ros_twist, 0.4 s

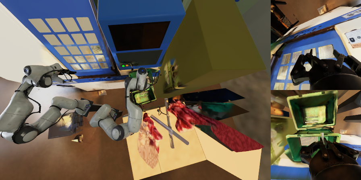R 457 -494 301, 2 0 -100, -46 89 -1, 12. L 348 274 373, 46 0 -89, -2 100 -1, 88. Camera 173 -532 1161, 23 7 -97, 30 -95 0

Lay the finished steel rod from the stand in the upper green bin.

right_twist: {linear: {x: 0.075, y: -0.024, z: -0.013}, angular: {x: 0.03, y: -0.04, z: -0.01}}
right_gripper: {position: 0.000}
left_twist: {linear: {x: 0.000, y: 0.000, z: 0.000}, angular: {x: 0.00, y: 0.00, z: 0.00}}
left_gripper: {position: 0.088}
